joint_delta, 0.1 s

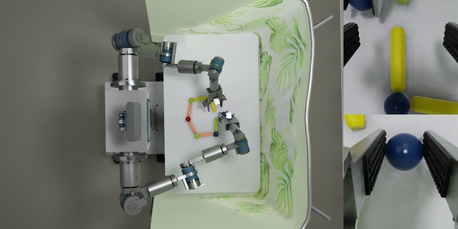R joints 164 -106 -108 -18 32 87 -77, 533 27 37, -4 34 -94, 99 13 0, 33. L joints 48 94 97 79 -29 -106 -129, 470 63 79, 15 -46 -88, -95 -31 0, 73. Camera 163 26 1991, 2 0 -100, 100 -2 2

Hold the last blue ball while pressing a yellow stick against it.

R505500502518504488488492 L500498499498499500502502
